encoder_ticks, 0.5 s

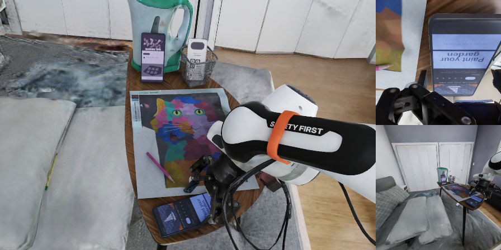R joints 32 -40 -42 -165 3 126 -108, 289 71 31, -13 49 -86, -96 -27 0, 88. Camera -111 202 702, 70 -15 -70, -12 -99 10
2412,1587,1566,167,2085,3482,824,88

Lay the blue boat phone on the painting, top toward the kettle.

2435,1609,1562,145,2101,3529,821,64
